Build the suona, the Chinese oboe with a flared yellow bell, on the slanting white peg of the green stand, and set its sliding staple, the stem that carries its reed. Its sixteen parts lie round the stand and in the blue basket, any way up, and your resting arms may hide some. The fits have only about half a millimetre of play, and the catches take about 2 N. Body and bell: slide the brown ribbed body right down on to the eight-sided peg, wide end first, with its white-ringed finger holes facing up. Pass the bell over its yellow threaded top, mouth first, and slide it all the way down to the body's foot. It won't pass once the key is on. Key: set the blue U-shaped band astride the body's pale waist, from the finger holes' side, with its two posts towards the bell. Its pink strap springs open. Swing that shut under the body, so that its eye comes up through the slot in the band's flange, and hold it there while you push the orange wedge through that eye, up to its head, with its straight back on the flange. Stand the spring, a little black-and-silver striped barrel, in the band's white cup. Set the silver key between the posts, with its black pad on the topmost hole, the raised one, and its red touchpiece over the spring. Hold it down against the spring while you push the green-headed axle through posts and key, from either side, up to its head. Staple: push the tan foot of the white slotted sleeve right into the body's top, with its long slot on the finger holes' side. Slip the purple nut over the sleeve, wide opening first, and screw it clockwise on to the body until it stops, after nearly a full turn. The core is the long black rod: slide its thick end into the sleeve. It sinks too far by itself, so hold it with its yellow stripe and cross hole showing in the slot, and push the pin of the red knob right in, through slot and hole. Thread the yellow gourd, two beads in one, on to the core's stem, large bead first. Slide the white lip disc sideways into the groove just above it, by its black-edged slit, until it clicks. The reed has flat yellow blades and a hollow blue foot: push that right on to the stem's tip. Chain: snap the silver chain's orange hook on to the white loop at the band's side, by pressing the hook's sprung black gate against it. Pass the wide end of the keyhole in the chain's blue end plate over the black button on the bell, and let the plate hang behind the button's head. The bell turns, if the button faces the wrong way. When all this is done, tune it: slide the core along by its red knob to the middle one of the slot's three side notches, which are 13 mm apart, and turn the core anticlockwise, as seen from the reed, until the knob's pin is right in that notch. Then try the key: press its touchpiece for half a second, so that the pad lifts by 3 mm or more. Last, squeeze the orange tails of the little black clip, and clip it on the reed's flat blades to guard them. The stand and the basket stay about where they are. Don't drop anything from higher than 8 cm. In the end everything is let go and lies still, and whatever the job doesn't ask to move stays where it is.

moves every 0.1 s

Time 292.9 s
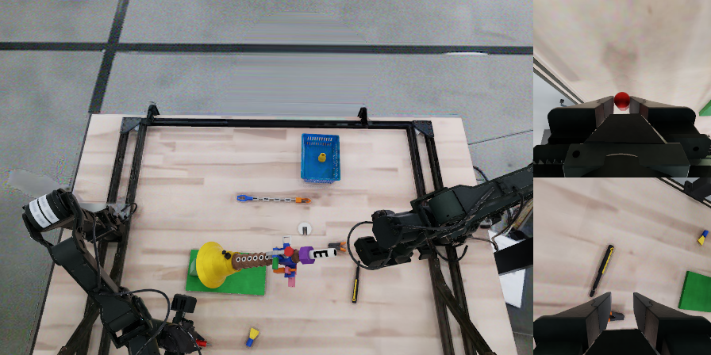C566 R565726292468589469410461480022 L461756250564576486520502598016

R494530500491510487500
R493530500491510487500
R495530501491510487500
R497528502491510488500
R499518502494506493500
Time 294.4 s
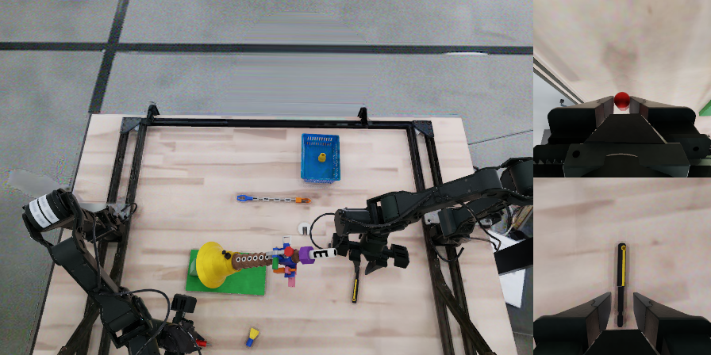C566 R562751293489586450402497517022 L461756250564576486520502598016

R501506501498502497500
R500505501498502498500
R500503500
hold
hold
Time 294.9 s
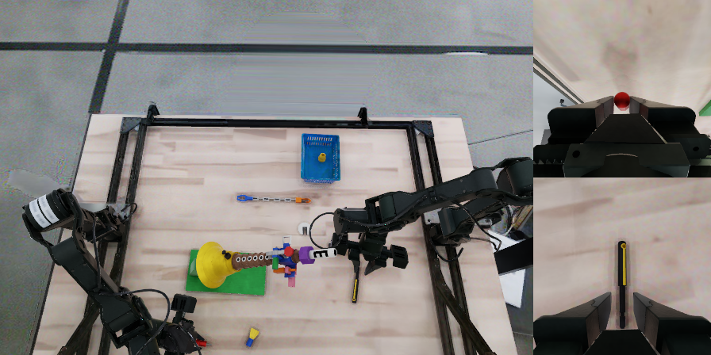C566 R563752293489585449402500520022 L461756250564576486520502598016

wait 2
R499507496499500499500
R498512492
R498513491
R498510493
R499509495
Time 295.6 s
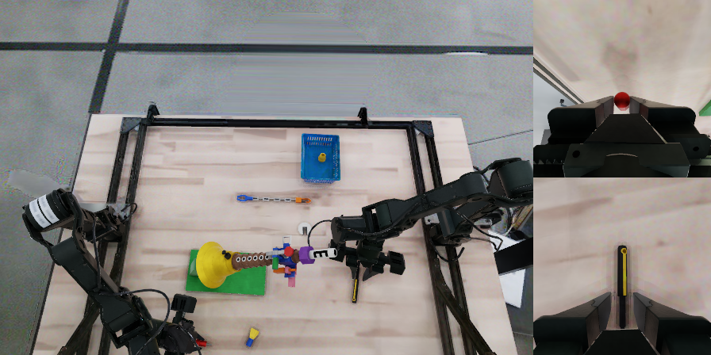C566 R562757290490585448402501520022 L461756250564576486520502598016

R499508496
R499505497
R500504498
R500504498
R499504497
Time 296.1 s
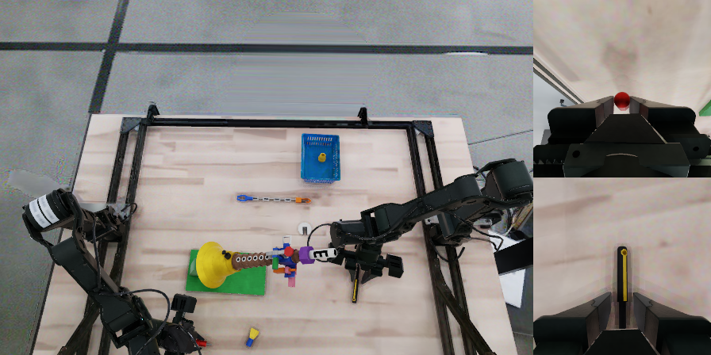C566 R562760288490585448402501520022 L461756250564576486520502598016

R499504497
R499504497
R500504498
R500502499
hold
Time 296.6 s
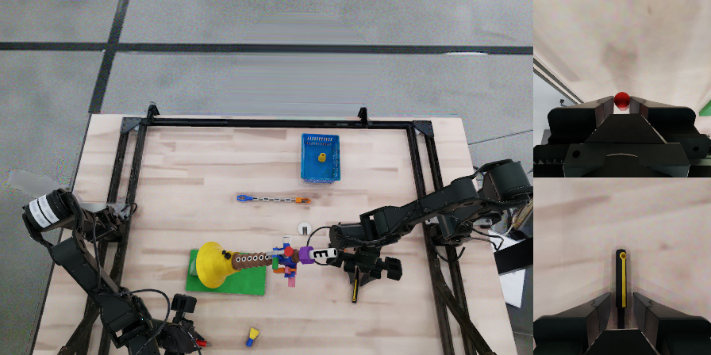C566 R561761287490585448402500520022 L461756250564576486520502598016

hold
hold
R501501501500501499477
R501501501500501500477
R501501500500500500488
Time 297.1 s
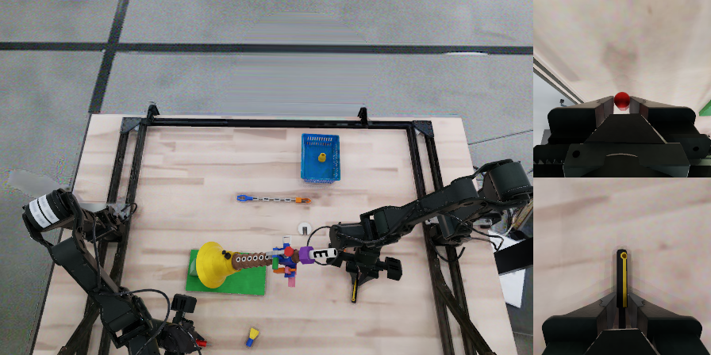C566 R561761287489584448402500520011 L461756250564576486520502598016

R501500500500500500489
R501500500500500499489
hold
hold
hold
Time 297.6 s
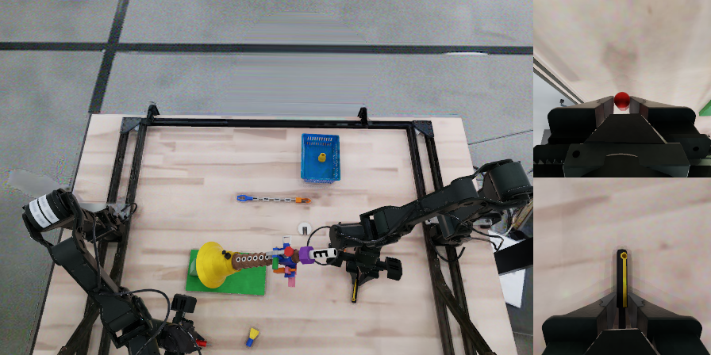C566 R561761287490585448402501520011 L461756250564576486520502598016

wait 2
R500496500 L505495499498498501490
R500490500 L508492499495497503490
R499486500 L511489498494496504490
R500486500 L511490499494496504490
R499488500 L510490499494496503490
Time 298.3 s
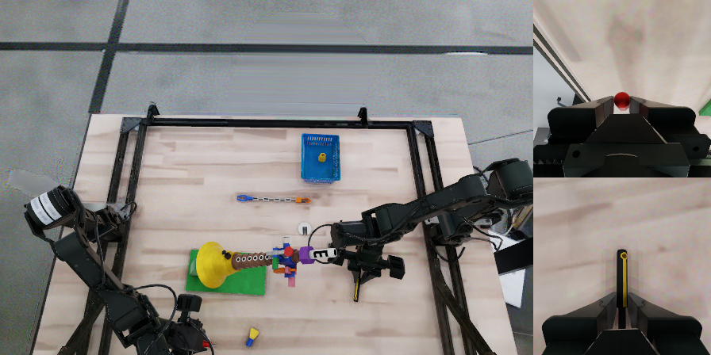C566 R562757287491585448402502520011 L465752250561578483514510598016

R499491500502499502490 L509491500495496503490
R497492500503499503490 L510489500494496503490
R498493500503498504490 L510489501494496503490
R498494500503498504490 L510488501494496503490
R498494500504498504490 L510488501494496504490
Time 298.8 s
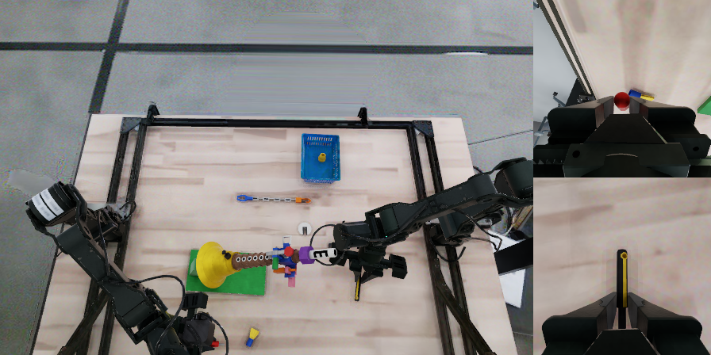C566 R561754288488587452402496518011 L470747250557579480507520598016

R499494500504498504490 L510488501494497503490
R498493500504498505490 L509488502494497503490
R498493500505498505490 L509488502494496503490
R498493501505498505490 L509488502494496503490
R498493500505497505490 L509487503495496503490
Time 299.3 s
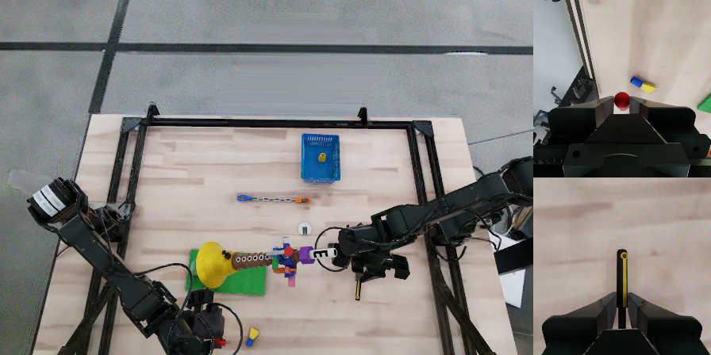C566 R561752288484589458402489514011 L474742250555580476500529596016

R498494500503498504490 L507490502496497502490
R498494500503498504490 L506491502496497502490
R498494500504498504490 L506490503495497502490
R499493500505497504490 L508487503495497502490
R498493500505498505490 L508487504495497503490
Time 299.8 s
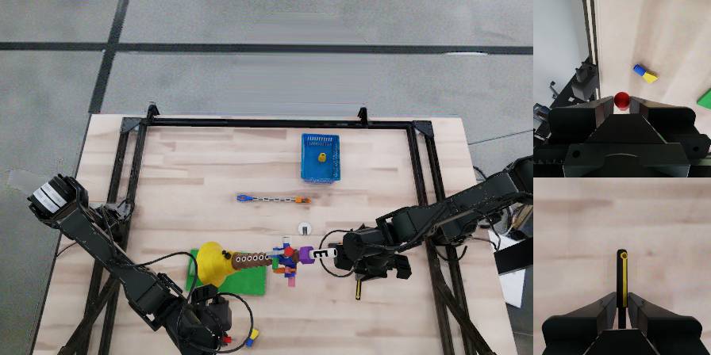C566 R561749288479591465402481508011 L478736252553580472492537593016

R498493500505498505490 L508487504494497503490
R498493500504498504490 L506489503495497502490
R498493500504498504490 L506489504495497502490
R498493500504498504490 L507488505495497502490
R498493500505497505490 L507486505495497502490
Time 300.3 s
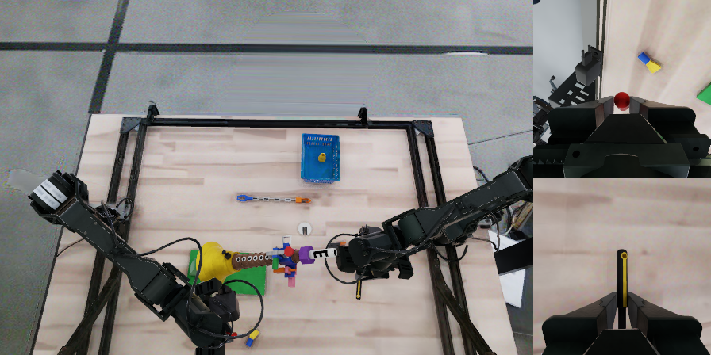C566 R560746288474592471403474503011 L482730254551580468486544589016

R499493500504497505490 L507486505495497502490
R499493500504498505490 L506487505495497502490
R499493500505498504490 L506487505494497502490
R498495500503499503490 L504492503497498501490
R498495500503498503490 L504492503497498502490
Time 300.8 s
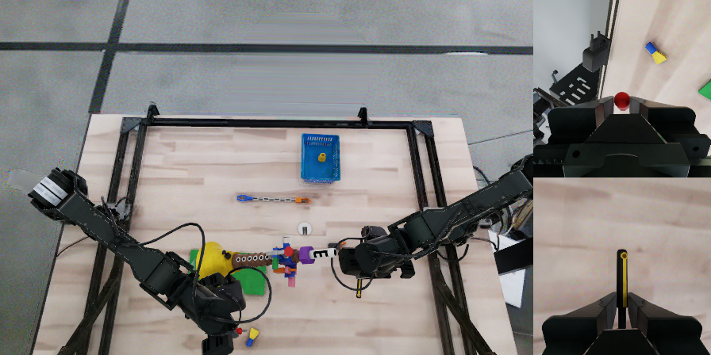C566 R560744288470592477405468497011 L484724256550579464480550584016

R499494501503498504490 L505490505495497502490
R498493500505498505490 L506487506494496502490
R497492500505498505490 L505487505494496502490
R498492500505498505490 L506486506495497502490
R499493500504498504490 L505489505495497502490
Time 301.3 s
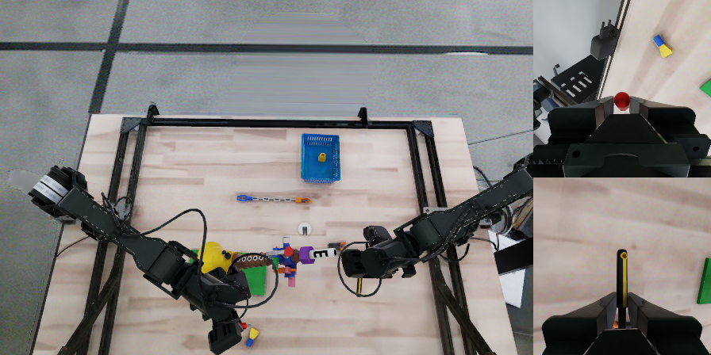C566 R559742289464592483408462491011 L487718258549578461473557578016

R499493500504498505490 L505489505495497502490
R498492500504497505490 L505489506495497502490
R498493501505497505490 L505487506494496502490
R498492501505498505490 L506486506494496502490
R499492500505498505490 L506487507494496503490
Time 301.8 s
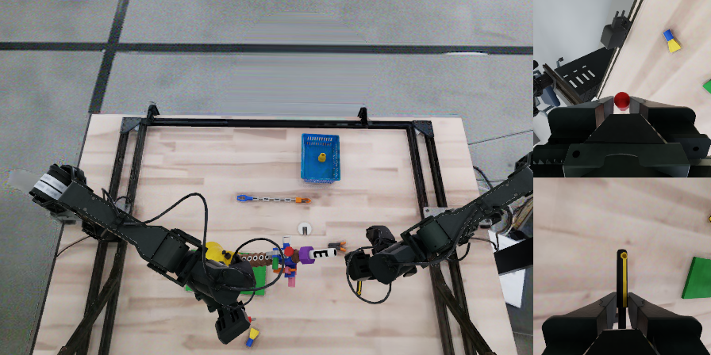C566 R559739289458590488411457484011 L490713260549576457467562571016

R499494500503498504490 L504491505495498502490
R498494500504498504490 L503492505495497501490
R498493500505497504490 L504490505495496502490
R498491500505497505490 L505488507494496503490
R498491500505497506490 L506487507493496502490
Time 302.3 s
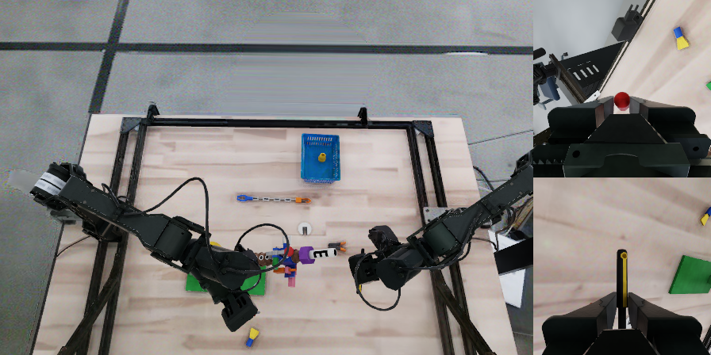C566 R558736290452587494416452476011 L493707264549573452460568562016

R499492500505498506490 L505489506493496502490
R499491500506497505490 L506488507493496502490
R498491500506497505490 L506487507493496502490
R498491501506497506490 L505487508493495502490
R498491500506497506490 L506488507493495503490
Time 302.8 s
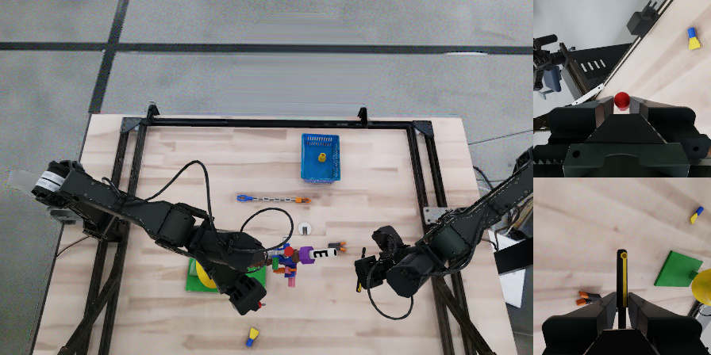C566 R558732290444583500422448466011 L496701267551569448453573550016

R499493501505498505490 L505491506495497502490
R499492500505498505490 L505491506494497502490
R499491500505497505490 L506490507493496502490
R498490500506496506490 L507488507492495503490
R498489500506496507490 L507488508492495503490
